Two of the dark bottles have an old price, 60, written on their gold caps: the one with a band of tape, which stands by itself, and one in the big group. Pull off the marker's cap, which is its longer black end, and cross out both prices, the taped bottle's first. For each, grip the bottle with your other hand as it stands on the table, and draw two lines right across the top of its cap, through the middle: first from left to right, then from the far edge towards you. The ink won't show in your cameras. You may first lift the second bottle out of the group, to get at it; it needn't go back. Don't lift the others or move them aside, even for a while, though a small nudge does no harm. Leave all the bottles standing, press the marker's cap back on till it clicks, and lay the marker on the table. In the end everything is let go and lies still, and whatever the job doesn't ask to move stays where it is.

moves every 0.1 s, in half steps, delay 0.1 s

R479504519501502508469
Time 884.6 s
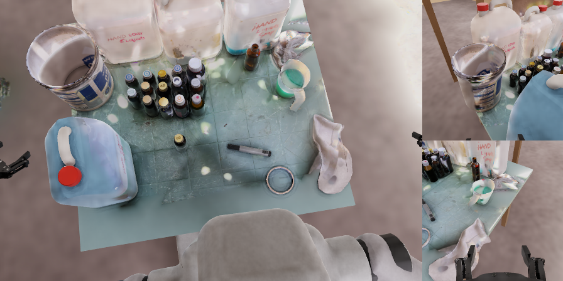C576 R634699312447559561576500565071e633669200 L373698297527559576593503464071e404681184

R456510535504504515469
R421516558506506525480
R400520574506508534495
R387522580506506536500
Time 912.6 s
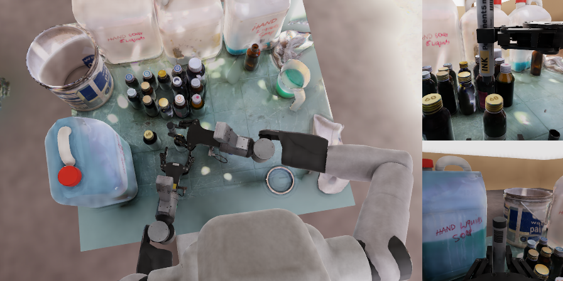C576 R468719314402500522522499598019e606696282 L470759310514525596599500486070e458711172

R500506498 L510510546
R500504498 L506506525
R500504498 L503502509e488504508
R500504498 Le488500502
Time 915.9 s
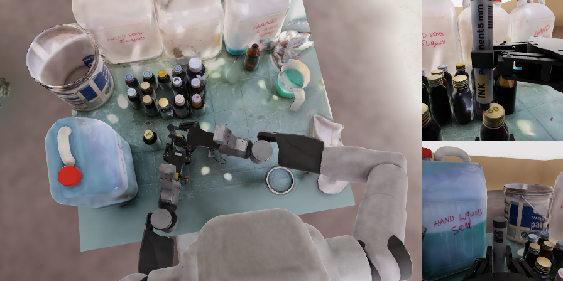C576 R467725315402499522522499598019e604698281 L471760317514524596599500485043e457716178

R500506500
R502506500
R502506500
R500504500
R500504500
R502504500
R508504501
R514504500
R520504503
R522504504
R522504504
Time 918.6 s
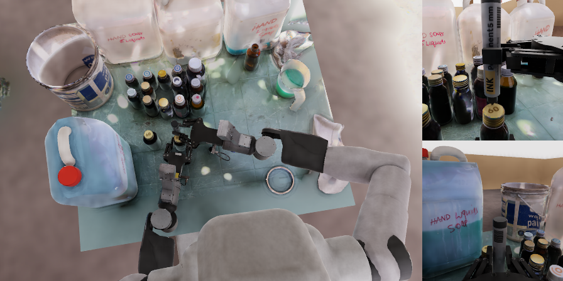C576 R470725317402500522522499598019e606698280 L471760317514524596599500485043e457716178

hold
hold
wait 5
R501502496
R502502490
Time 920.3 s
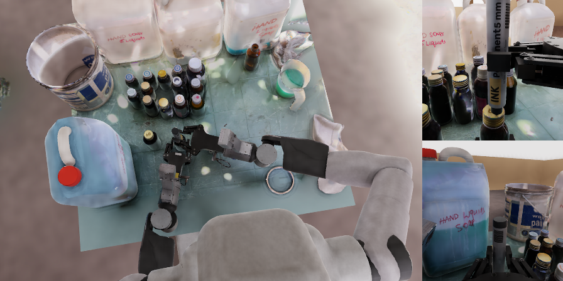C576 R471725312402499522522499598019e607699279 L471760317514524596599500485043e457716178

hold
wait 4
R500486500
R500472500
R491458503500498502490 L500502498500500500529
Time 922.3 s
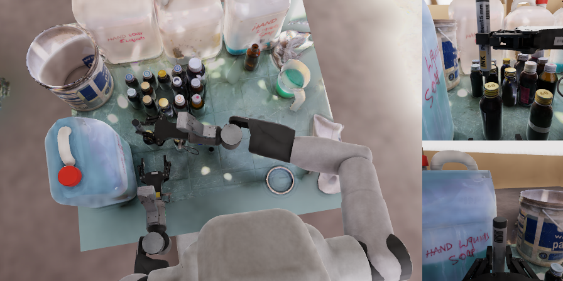C576 R445719316400502510510501600019e585702287 L450757301489526596599500511065e460706165

R497482508 L497492504
R497482508 L497492504
R497482508 L497492504
R499488504 L498494502
R500494502 L498496502
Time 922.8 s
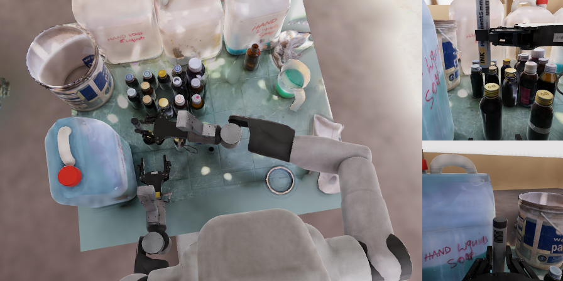C576 R444718317400501510510500600019e585702287 L450756301489526596599500512065e460706165

R500496502
hold
hold
hold
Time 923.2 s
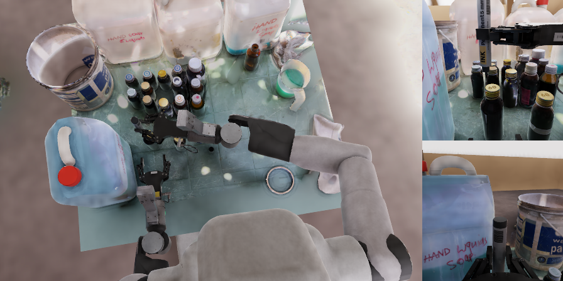C576 R444717317401500510510500599019e585702287 L449756301489526596599500512065e460706166

hold
R500502502 L498504522
R502504502500498500490 L495510544
R501504504 L495514556
R503504507 L497514556
R501504506 L498512550e480530543
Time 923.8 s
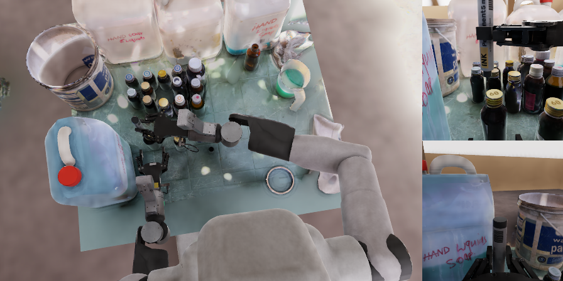C576 R444717317400500509509500600019e585702288 L448758310488525596599501512065e459711171

R501504504 L499512544e479526539
L499512540
L498512538
L500508522
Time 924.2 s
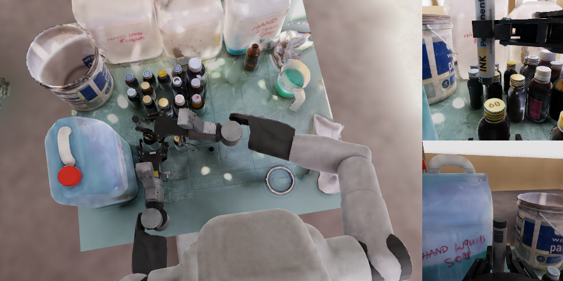C576 R445718318400500509509500600019e585702288 L447760318488525596599500512065e457716179

L503504507
L504504499
L502504498
L502504498
L502504498
L502504498
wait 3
L500502498500500500460
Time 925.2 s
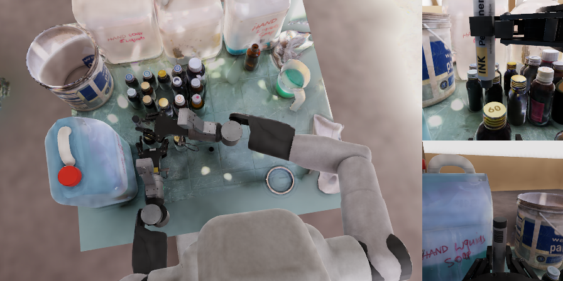C576 R445718318400500509509500600019e585702288 L447760320488525596599500512065e457718181

L500500500500500500460
L500500500502500500460
L500500500502500500460
L500500500500500500460
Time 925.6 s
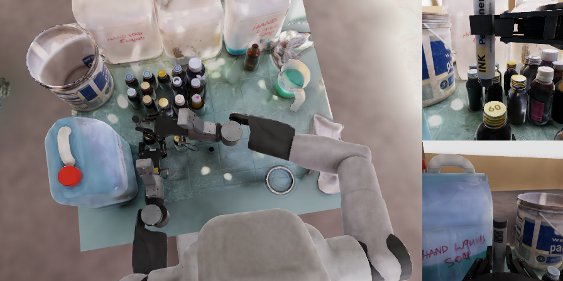C576 R445718318400500509509500600019e585702288 L447760320488525596599500512046e457718181

L500500500500500500460
L500502500
hold
hold
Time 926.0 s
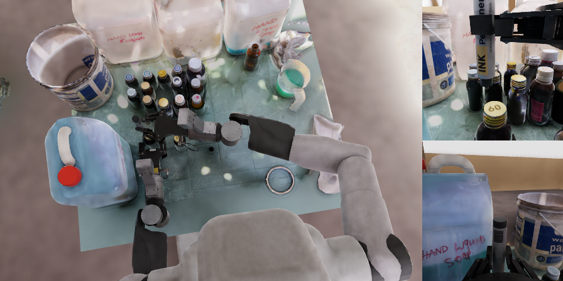C576 R445718318400500509509500600019e585702287 L447760320488525596599500512046e457718181

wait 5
R497516493
R494530489
R494532487
R496524489
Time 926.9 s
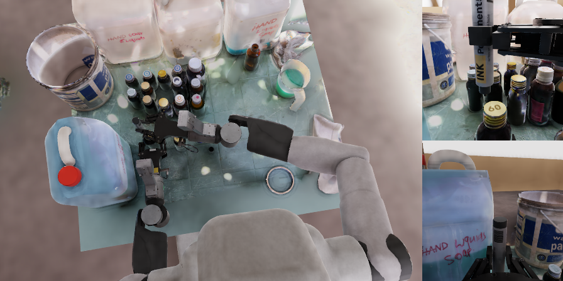C576 R444721317400500509509500600019e584703287 L447760320488524596599500512046e457718181

R499518494
R499516496
R499512496
R499508496
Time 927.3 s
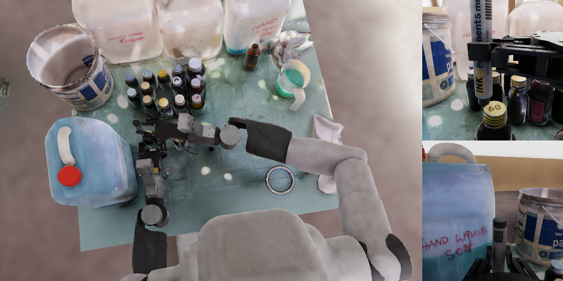C576 R444723317400499510510500600019e583704286 L447760320488524596599500512046e457718181

R499508496
R499506496
R501506496
R501508496
R499506496
R499506496
R501506496
R500506498
R500504498
R506504499
R512504500
R516504501
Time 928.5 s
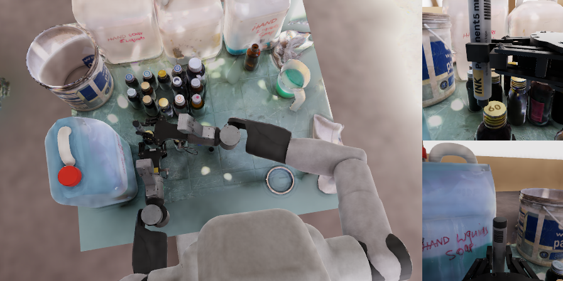C576 R444723317400499509509500600019e583704286 L447760320488524596599500512046e457718181

R518504503
R518504503
R517504505
R517504505
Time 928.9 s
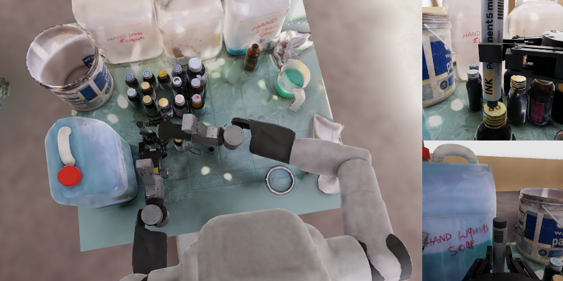C576 R447723316400499509509500600019e586703286 L447760320488524596599500512046e457718181

R519504505
R519504505
R519504507
R511504506
